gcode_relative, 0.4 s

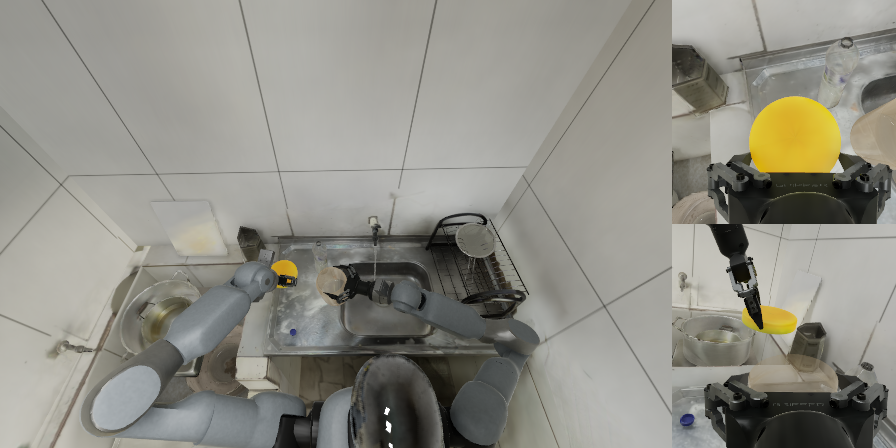R 458 127 233, 40 88 -27, 91 -34 22, 101. L 461 299 241, 49 -6 -87, -20 -98 -4, 101. Camera -55 77 1184, 63 2 -77, 0 -100 -2

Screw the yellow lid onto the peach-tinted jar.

T1 G91 G1 X10.8 Y28.0 Z-5.9 A2.3 B5.4 C-4.6 S88.4
T2 G91 G1 X-4.6 Y3.6 Z11.7 A-1.1 B2.0 C-2.6 S88.7
